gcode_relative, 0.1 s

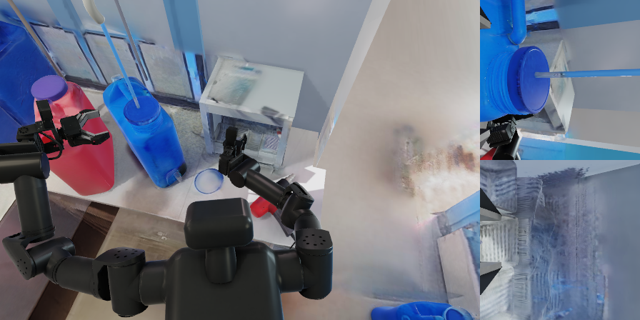R 660 -85 104, 88 -31 -36, -33 -94 0, 44. L 499 361 445, 44 -87 -22, -89 -45 -1, 95. Camera -125 -37 1185, 52 -4 -85, -8 -100 0

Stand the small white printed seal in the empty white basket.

T1 G91 G1 X1.2 Y-0.8 Z-5.7 A0.0 B0.0 C0.0 S31.7
T2 G91 G1 X0.0 Y0.0 Z0.0 A0.0 B0.0 C0.0 S95.4
